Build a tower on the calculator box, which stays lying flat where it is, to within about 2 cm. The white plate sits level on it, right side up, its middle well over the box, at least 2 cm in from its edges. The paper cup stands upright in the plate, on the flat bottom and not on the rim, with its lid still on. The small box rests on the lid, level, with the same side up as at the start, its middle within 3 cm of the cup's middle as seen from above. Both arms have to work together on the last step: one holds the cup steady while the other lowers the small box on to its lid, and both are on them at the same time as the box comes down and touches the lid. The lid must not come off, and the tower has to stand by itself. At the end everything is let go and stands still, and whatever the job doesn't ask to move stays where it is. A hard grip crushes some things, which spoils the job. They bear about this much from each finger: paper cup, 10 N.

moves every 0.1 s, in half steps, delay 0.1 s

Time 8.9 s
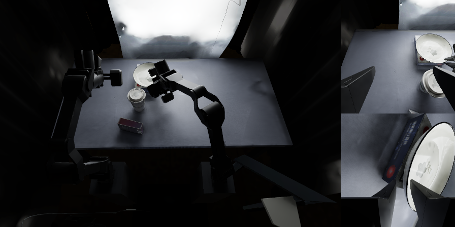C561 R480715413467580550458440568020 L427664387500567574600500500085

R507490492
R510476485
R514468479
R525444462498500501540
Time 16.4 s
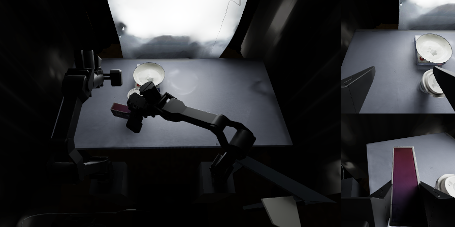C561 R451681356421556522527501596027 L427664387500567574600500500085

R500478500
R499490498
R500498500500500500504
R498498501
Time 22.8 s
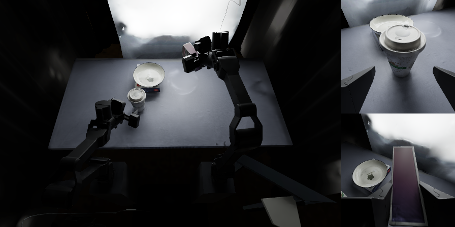C561 R523658412460556573588501548027 L450705374540545580589501454085

R500498500500500500490 L511520519511500494500
L510518522512500493500
L509518520512500493500
R500502500500500500504 L511518519512500493500
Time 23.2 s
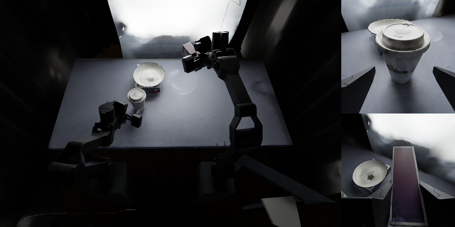C561 R523658412460556573588501548027 L452709378542537583589501455085

L507512512507500496500
L508510514507500496500
L509510520511500494500
R500498500500500500490 L512512523512500493500
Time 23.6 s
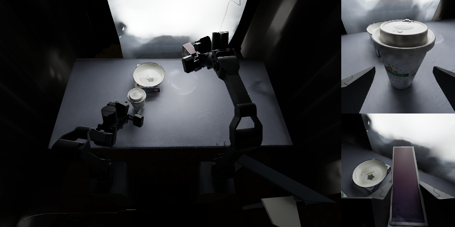C561 R523658412460556573588501548027 L454712382543530585589501455085

L512510523513500495500
R500500500500500500504 L512512523512500493500
L511510524507500496500
L511508521
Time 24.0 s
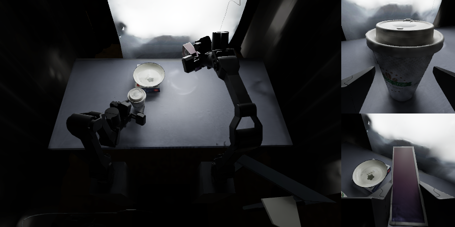C561 R523658412460556573588501548027 L456713386544521587589501455085

R500502500498500501490 L507504517
L505504513
L505504509500500500491
R499500498500500500504 L503502505502500499491
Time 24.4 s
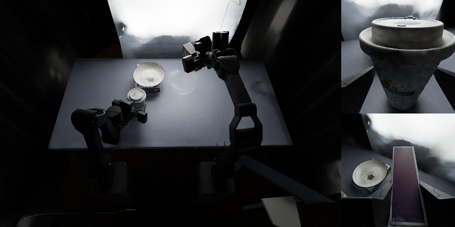C561 R523658412460556572588501548027 L457715389544522587589500455078

L502502504500500500492
hold
R500498500500500500490
L501498502
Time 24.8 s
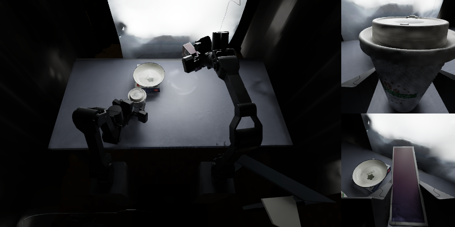C561 R523658412460556572588501548027 L458715389544522587589501455070

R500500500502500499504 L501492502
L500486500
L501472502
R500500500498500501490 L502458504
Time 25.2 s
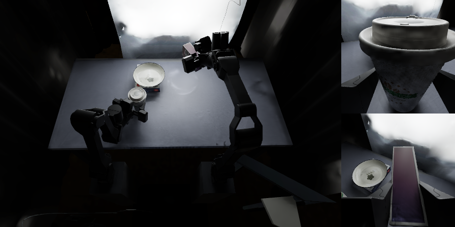C561 R523658412460556573588501548027 L458712390544522587589501455070

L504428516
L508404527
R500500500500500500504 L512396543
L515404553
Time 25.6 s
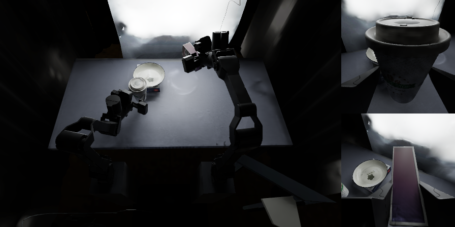C561 R523658412459556572588501548027 L459696395544522587589501455070

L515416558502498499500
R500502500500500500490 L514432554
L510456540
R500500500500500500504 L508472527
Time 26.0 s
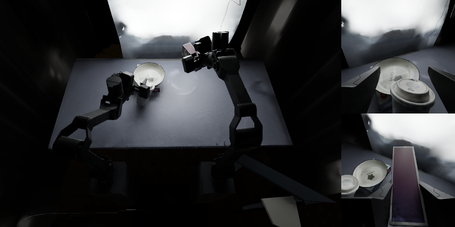C561 R523658412459556572588501548027 L462682406543521588590501456070

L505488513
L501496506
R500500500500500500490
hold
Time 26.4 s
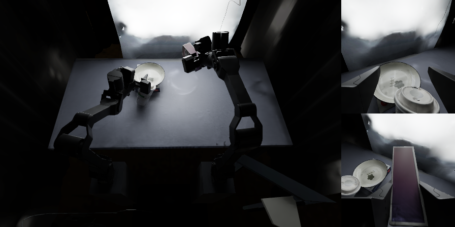C561 R523658412459556572588501548027 L463681408543522588590501456070

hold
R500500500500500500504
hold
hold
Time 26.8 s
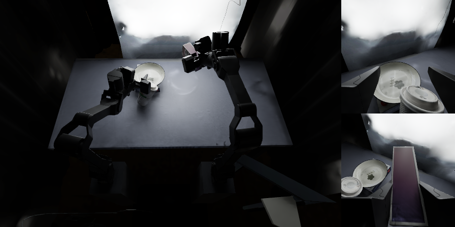C561 R523658412459556572588501548027 L463681408543522588590501456070

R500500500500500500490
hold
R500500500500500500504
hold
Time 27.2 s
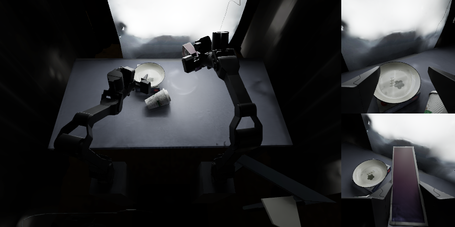C561 R523658412459556572588501548027 L463681408543522588590501456070

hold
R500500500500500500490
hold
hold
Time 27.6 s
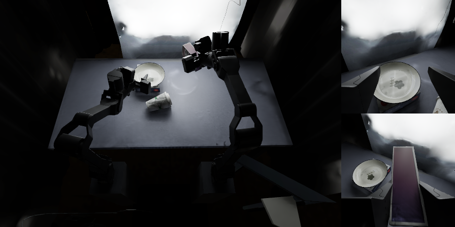C561 R523658412459556572588501548027 L463681408543522588590501456070

R500500500500500500504 L500498500500500500516
L500496500500500500516
L500498500500500500509
R500500500500500500490
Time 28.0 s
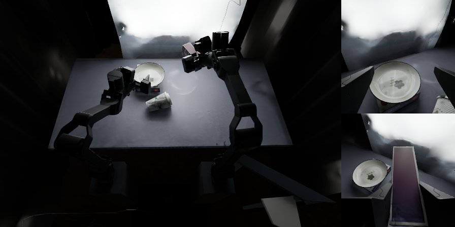C561 R523658412459556572588501548027 L463681408543522588590501456087

hold
R500500500500500500504
hold
hold
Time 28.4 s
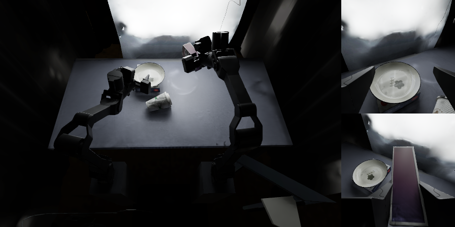C561 R523658412459556572588501548027 L463681408543522588590501456086

R500500500500500500490 L508506498498500505500
L528528489493502517500
L554554478488504536500
R500500500500500500504 L572574461484508554500
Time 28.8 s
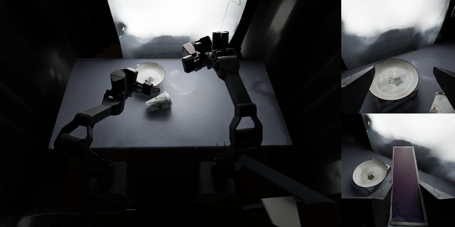C561 R523658412459556572588501548027 L468686405542531586588509454086

L576586443483512569500
L571582429484518579500
R500500500500500500490 L559572420489522584500
L542556422494524576500
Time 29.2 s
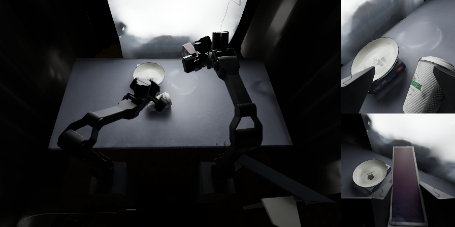C561 R523658412459556572588501548027 L481702391528558576566546440086

R500500500500500500504 L528540435497522561500
L515522460499514539500
L506508485501504518500
R500500500500500500490
